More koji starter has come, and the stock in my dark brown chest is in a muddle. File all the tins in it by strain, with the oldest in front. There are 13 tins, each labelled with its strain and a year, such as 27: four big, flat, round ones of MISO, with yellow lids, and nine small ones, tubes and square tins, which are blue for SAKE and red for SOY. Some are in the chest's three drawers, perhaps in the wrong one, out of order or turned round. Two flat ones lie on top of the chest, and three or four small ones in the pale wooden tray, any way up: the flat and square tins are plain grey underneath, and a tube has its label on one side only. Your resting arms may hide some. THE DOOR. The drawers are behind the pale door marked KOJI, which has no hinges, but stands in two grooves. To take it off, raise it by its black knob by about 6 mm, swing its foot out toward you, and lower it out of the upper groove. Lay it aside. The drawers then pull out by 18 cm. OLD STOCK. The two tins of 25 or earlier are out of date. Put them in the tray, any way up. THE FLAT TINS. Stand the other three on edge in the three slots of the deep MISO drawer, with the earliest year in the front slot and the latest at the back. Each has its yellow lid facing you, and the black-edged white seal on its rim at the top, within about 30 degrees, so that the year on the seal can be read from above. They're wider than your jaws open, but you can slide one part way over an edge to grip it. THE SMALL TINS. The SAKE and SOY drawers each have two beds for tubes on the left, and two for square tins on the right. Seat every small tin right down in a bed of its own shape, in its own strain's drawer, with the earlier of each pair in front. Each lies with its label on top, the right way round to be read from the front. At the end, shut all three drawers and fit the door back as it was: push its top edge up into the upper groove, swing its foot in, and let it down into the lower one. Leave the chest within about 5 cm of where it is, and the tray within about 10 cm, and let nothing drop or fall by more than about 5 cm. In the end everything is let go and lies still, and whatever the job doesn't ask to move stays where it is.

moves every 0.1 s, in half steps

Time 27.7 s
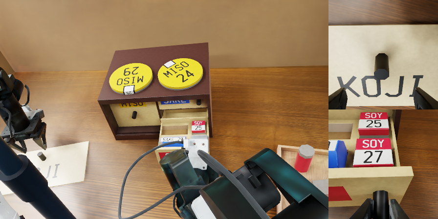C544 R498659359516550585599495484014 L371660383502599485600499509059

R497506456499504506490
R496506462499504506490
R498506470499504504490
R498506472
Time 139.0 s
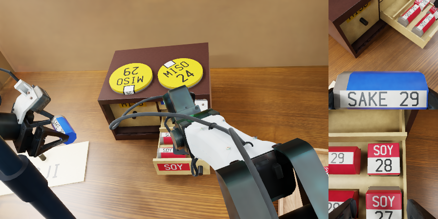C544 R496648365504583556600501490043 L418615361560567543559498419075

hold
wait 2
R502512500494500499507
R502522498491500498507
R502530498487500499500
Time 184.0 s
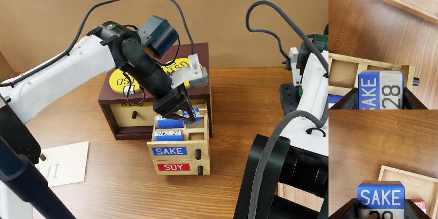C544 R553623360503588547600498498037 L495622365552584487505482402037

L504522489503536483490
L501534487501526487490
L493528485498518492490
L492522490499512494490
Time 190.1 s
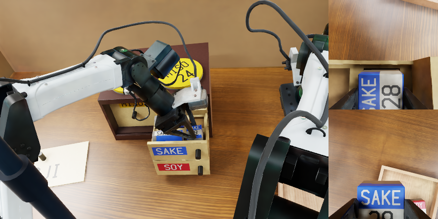C544 R553623360503588547600498498037 L495637365555581480491483402037

L500502502500500500514
L500502502502500500514
L500500502502502500513
L500496500
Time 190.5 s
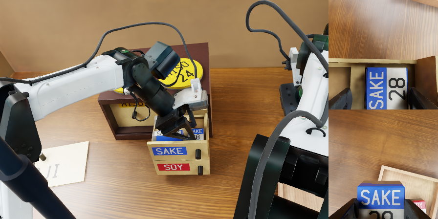C544 R553623360503588547600498498037 L495638365554582481492483402050

L502494498
L502494498
R471502508497500503490 L502486498
R442502514493502506490 L500476498503502495500
R420504519490504508490 L502466498505502493500
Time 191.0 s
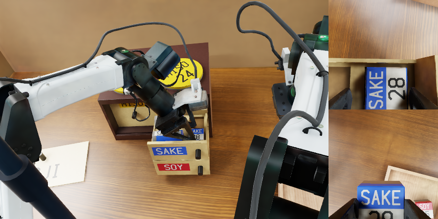C544 R547623361501589545600500500037 L495638365554582481492483402050

R444500514493506506490 L502464498505502493500
R448498515493510506490 L502442498505502495500
R440498517491510506490 L502420500503502495500
R423500522489510506490 L507400505505502493500
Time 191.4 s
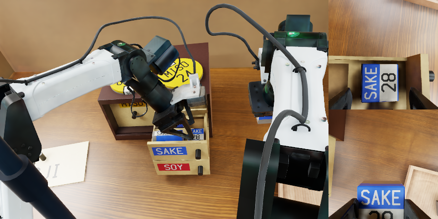C544 R535624364497591541600504499037 L494632365553582480492481402050

R446500518493510504490 L509424506507502492500
R448500517493512504490 L497444507505494493500
R443498518491512504490 L482452502503488495500
R423500524489510506490 L470438502503482495500
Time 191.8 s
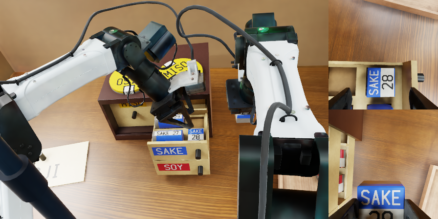C544 R524624366495593536600507498037 L494625366555581483493483402050

R447500519493510506490 L469438500505484495500
R446500518493510504490 L459444499507480494500
R441498519491510504490 L448462497509474494500
R421500525491508506490 L441470502509468492500
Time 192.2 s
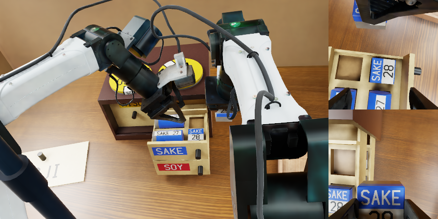C544 R513624369492594532599510496037 L489620367559580491503487401050

R445502518493510504490 L451470500507474494500
R446508518493510504490 L447474501507472494500
R441512523491510504490 L441482502509468492500
R438516524491508504490 L437486501509466492500
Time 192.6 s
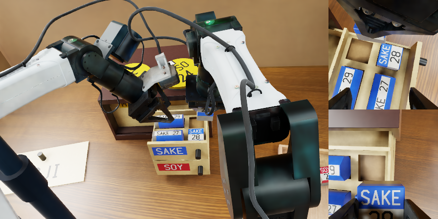C544 R502626372489595528599513493037 L481619367562578503516491402050

R460540523493508504490 L427482503510460492500
R486556521496508501490 L419486505512456489500
R497546515 L409492507512450489500
R501542496491502498490 L408494507512448489500
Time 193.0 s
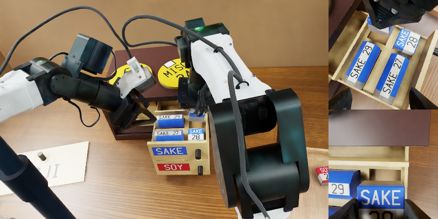C544 R499630376488595528598515491037 L470619368564573522536497407050

R501526494493502497490 L408498507512446489500
R501520496 L406502508512446489500
R501520494 L404504510512444489500
R501520494 L404506510512444489500
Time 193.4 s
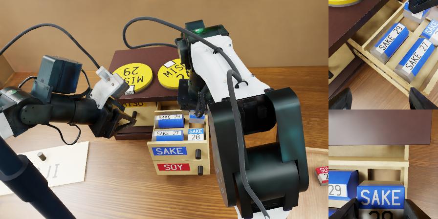C544 R499632376488596527598515490037 L456620369560567544558501419050

R501516496 L404506512512444489500
R500510498 L404508512512444489500
R500506500 L402508513514444489500
R498504498 L402510511514444487500
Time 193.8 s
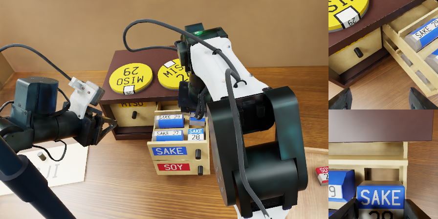C544 R499633375489596526599514490037 L442621370550559563577502437050

L408510509512448489500
L418508509510454490500
L430508509510460492500
L452504506507472494500
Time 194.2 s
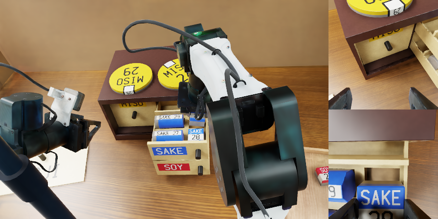C544 R499633375490596526599513490037 L431623371538554575589501454050

L458504505507476494500
L462502504507478494500
L462504502507478494500
L465502501505480495500
